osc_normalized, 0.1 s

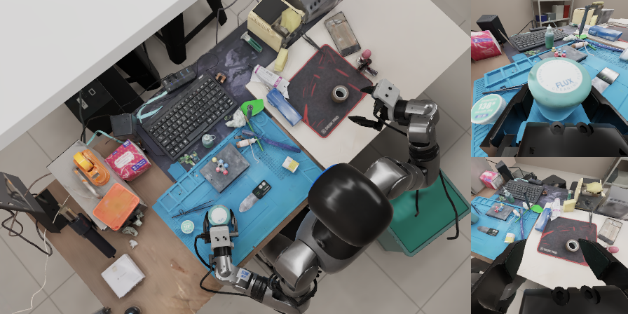R 161 -278 202, 75 31 -59, 34 -94 -5, 82. L 210 178 43, 76 -57 -33, -60 -80 0, 62. Camera 122 203 1201, 15 -15 -98, -68 -73 0

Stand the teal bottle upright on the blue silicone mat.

[0.000, 0.000, 0.000, 0.000, 0.000, 0.000, -1.00, 0.000, 0.000, 0.000, 0.000, 0.000, 0.000, -1.00]
